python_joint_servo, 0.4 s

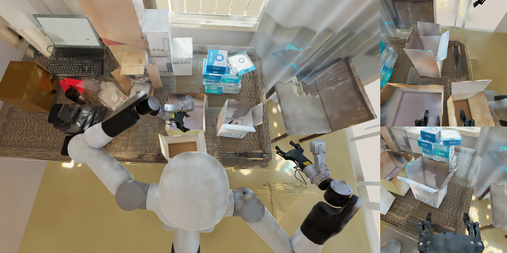R joints -69 43 108 -123 54 59 65, 256 -434 352, 76 30 -58, 37 -93 1, 69. L joints -98 52 76 -109 -60 59 -55, 357 41 312, 3 -63 -78, -100 -7 1, 69. Camera 80 10 1119, 30 2 -95, 7 -100 0
right.servo_j([-1.196, 0.752, 1.889, -2.153, 0.948, 1.021, 1.137])
right.gripper.move(0.069)
left.servo_j([-1.718, 0.906, 1.321, -1.911, -1.039, 1.029, -0.965])
left.gripper.move(0.069)

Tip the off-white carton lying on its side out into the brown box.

left.servo_j([-1.668, 0.610, 1.284, -1.731, -1.192, 0.970, -0.768])
